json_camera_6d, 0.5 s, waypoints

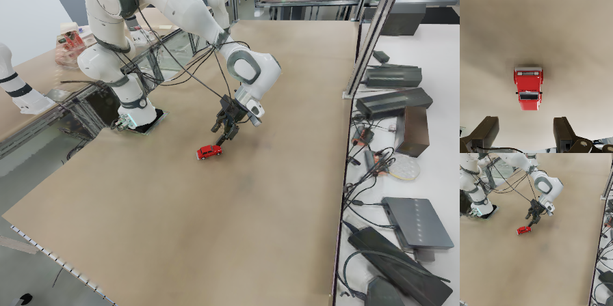R -61 -64 804, -59 66 46, 29 71 -65, 65. Camera 647, -11 -65 -75
{"arm": {"position": [-0.061, -0.064, 0.804], "rotation": [0.750, 0.251, 0.612, 0.291, 0.706, -0.646], "gripper": 0.065}}

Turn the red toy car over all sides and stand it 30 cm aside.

{"arm": {"position": [-0.099, -0.005, 0.852], "rotation": [0.749, 0.259, 0.610, 0.285, 0.705, -0.649], "gripper": 0.065}}
